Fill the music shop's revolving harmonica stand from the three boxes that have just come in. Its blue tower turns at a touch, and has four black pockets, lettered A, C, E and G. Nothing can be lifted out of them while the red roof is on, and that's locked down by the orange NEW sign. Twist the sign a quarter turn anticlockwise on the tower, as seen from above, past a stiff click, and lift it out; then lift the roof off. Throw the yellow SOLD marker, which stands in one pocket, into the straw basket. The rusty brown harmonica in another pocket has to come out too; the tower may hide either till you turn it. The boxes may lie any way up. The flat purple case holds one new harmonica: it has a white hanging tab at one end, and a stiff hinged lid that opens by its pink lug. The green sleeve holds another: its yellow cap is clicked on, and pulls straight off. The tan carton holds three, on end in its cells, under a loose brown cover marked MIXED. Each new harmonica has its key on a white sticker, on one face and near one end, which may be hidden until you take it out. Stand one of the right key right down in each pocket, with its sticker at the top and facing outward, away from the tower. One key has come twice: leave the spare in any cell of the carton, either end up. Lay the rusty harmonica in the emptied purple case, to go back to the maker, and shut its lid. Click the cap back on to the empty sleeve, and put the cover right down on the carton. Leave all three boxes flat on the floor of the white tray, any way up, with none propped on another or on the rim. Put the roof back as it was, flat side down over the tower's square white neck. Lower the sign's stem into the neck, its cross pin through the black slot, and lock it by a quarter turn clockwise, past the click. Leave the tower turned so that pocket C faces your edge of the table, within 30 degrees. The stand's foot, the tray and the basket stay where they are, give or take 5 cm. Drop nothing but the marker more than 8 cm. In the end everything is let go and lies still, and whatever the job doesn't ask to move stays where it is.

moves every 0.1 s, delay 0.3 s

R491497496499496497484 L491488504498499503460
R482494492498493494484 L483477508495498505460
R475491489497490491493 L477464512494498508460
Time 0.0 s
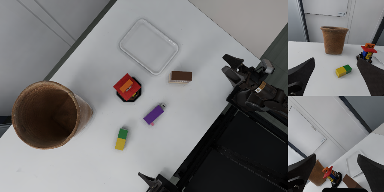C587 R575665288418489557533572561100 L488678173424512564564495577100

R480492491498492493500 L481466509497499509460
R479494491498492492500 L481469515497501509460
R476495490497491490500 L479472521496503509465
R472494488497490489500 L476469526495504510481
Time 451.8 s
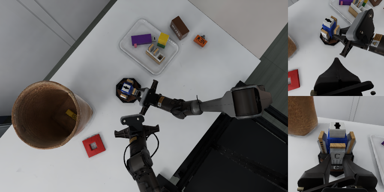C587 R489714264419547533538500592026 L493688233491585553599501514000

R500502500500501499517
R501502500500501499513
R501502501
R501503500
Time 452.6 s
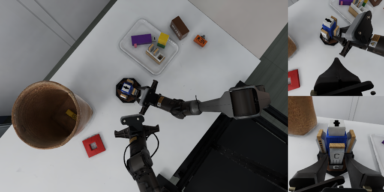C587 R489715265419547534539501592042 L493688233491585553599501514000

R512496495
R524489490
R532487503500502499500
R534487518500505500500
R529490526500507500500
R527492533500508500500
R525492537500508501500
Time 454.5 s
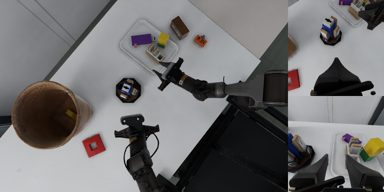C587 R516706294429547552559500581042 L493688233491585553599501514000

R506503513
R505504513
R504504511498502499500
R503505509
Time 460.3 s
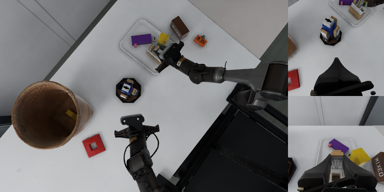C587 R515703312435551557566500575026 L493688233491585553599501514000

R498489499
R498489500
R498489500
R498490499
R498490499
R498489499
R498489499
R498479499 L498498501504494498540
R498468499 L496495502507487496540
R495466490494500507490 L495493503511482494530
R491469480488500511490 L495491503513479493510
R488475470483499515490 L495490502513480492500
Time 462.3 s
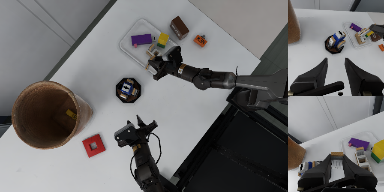C587 R508690295422548541561544566026 L490684233477569569581475553042

R490479465480500517490 L497486497517486489500
R490477466480500518490 L498485497517487489500
R490476466480501518490 L499485497518487488500
R490476466480501518490 L499485496519487488500
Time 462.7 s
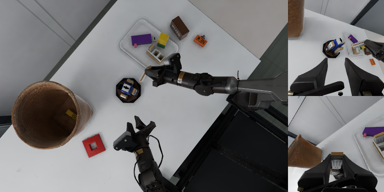C587 R504686283415543530552567553026 L489680232471560575567457561042

R490476467480500518490 L499485494519488487500
R490477468480500518490 L499485494519489487500
R490480468480500518490 L500485493519491487500
R490482467480501517490 L501484493519492487500
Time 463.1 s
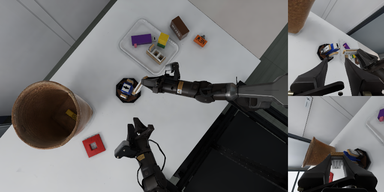C587 R500681272408533522539586534026 L489677231466549580550437560042

R490483467480501516490 L502484493520493487500
R490482469480501516490 L502484492519493487500
R489480473481501516490 L502485492518494488500
R492482481485501513490 L502488495513496492500
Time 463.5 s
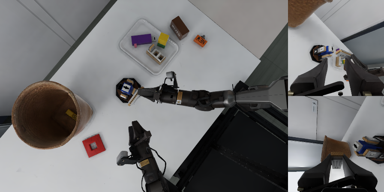C587 R497676260403520516522596514026 L490673228462538585532420550042

R493483484487502512490 L502490496512497493500
R494484486489502510490 L502491496510498494500
R495485487490502509490 L501492495510498494500
R496487490491501508490 L501493496508499495500
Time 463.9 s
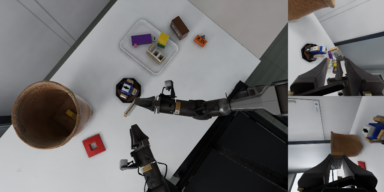C587 R493673251401510514509599496026 L490669226460527588519409537042

R496488492493501507490 L501493497507499496500
R497489495494501506490 L501494498505499498500
R498490497496501504490 L499495501505499498500
R499491500498501503490 L497495504506499496500
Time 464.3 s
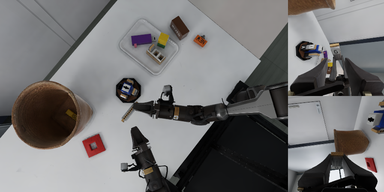C587 R492671247401504514502599486026 L491668225460522589510405528042

R500492501499501503490 L496495507508499495500
R500493501 L496498507506499496500
R500493501 L497499505503500498500
R500493500 L498500503
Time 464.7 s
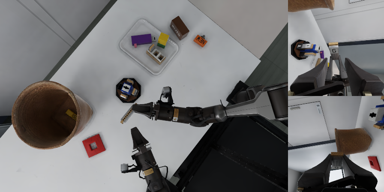C587 R491670246401502514499598483026 L491666225459517590506403522042

R500493500 L499500502
R500493500 L498500501
R500493500 L497500501
R500493500 L497500501
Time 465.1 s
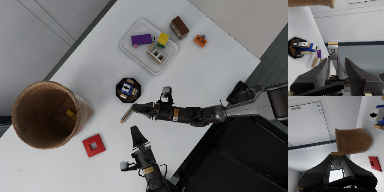C587 R491670246401501515499598483026 L491666226460515590503402518042

R500494500 L498500501
R500495501 L498500501
R500496501 L498500501
R500497500 L498501501
R500497500 L497500501
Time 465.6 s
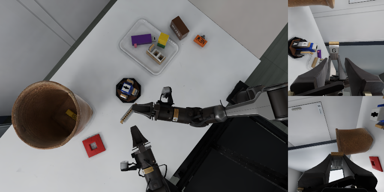C587 R491669246401500515498598482026 L491666226460515590503402518042

R500497500 L497500501
R500497500 L498500501
R500498500 L498501501
R500498501 L497501501
R500498501 L497500501
L498500501
L498500501
L498500501
R501498500 L497500501
L493502506500501501500
L489503511499502501500
L488503515500503501500
L489500517500503501500
L492498513
L493498511
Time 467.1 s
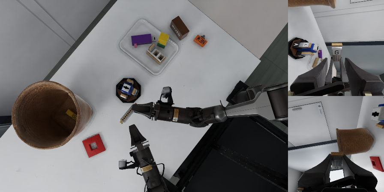C587 R491669246401500515497598482026 L489667228461517591502402519042

L493499510
L493499511
L493498511
L493498510
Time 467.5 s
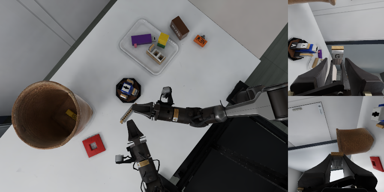C587 R491669246401500515497598482026 L487668232463517591503402519042

L493498510
L494498509
L495497506
L496497504
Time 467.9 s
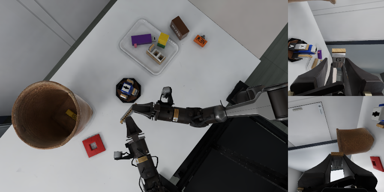C587 R491669246401500515497598482026 L486668235463517591503402519042

L497497503
L497498503
L497497502
L497497502
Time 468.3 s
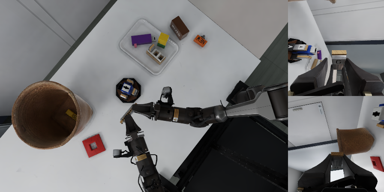C587 R491668246401500515497598482026 L486669236463517591503402519042

L497497502
L497497502
L497497502
L497497502
L497497502
L497497503
L497498502
L498498501
L498499500
L498499500
L498499500
L498499500
L498499500
L498499500
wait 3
L499501500500500500460
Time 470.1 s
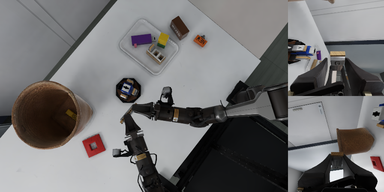C587 R491668246401500515497598482026 L485668237463516592504402519042

L499501500500500500460
L500501500500500500474
L500500500500500500475
L500501500500500500475
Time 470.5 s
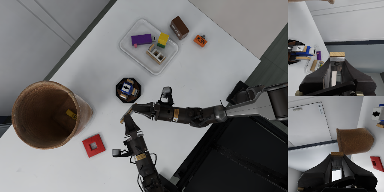C587 R491668246401500515497598482026 L485668237463516591504402519027

L500501500500500500475
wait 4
R500500500500500500517
R499501500500500500517
R499501500500500500513
R499501500
hold
hold
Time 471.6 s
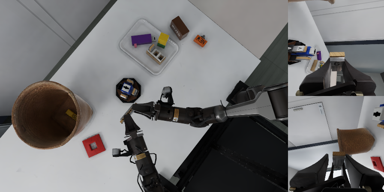C587 R491668246401499516496598482041 L485668237463516591504402519026

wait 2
R507502498
R513502497
R516502497
R512502499
R510502499
R509502499
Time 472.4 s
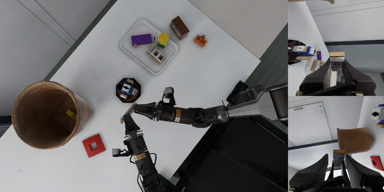C587 R493668245401499515496598482041 L485668237463516591504402519026

R510502499
R510502499
R510502499
R510502499
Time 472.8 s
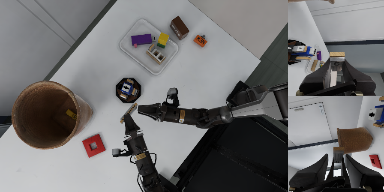C587 R497668244401499515496598482041 L485668237463516591504402519026

R507502500
R504502500
R502502501
R502502501
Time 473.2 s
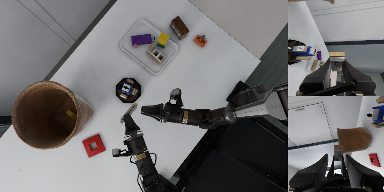C587 R500668244401499515496598482041 L485668237463516591504402519026

R501502500
R501502500
R501502500
R501502500
R501502501
R501502501
R501502501
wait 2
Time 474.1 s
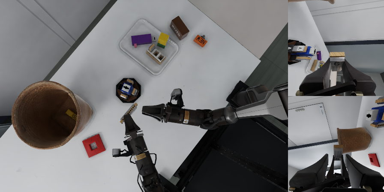C587 R500668244401499515496598482041 L485668237463516591504402519026

R508509502506500494460
R515518503513500490460
R518524504518499486475
R517528503520499485495
R514528503520498485500
R511528503520498485500
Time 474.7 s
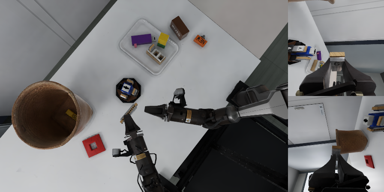C587 R503670245401503516501600491003 L485668237463516591504402519026

R509528502520499484500
R507527502520499484500
R506528502520499484500
R505529502520498484500
